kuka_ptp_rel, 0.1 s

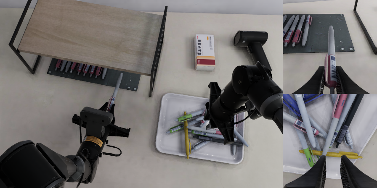R joints 14 109 -73 12 64 89, 312 -177 107, -10 17 -98, -98 -19 7, 19. L joints -44 121 -31 -32 -59 2, 354 109 60, 89 -19 -42, -21 -98 -1, 14. Camera 81 0 877, 37 2 -93, 5 -100 0

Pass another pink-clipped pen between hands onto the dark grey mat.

R: PTP_REL {A1 -0.47, A2 1.11, A3 -0.39, A4 -0.08, A5 0.04, A6 2.75}
R: GRIP(20.1)
L: PTP_REL {A1 2.58, A2 2.47, A3 -3.79, A4 1.47, A5 0.83, A6 0.70}
L: GRIP(0.0)
